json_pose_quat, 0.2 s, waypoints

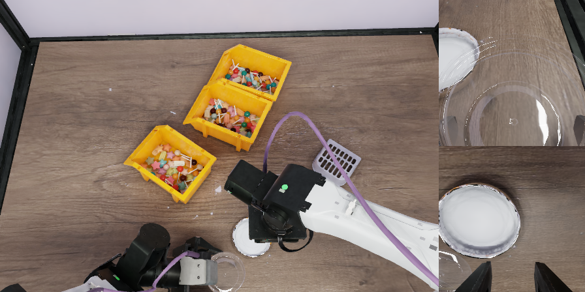R 189 -52 81, -2 -1 -100, -3 -100 1, 29. L 116 60 25, -3 -88 -48, -100 2 3, 82. Camera 32 59 849, 41 -1 -91, -3 -100 0
{"right": {"position": [0.189, -0.052, 0.081], "rotation": [0.007, 1.000, -0.015, -0.008], "gripper": 0.029}, "left": {"position": [0.116, 0.060, 0.025], "rotation": [0.372, 0.609, -0.608, 0.347], "gripper": 0.082}}

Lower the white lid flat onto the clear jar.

{"right": {"position": [0.195, -0.057, 0.083], "rotation": [-0.004, 1.000, -0.006, 0.000], "gripper": 0.030}, "left": {"gripper": 0.077}}
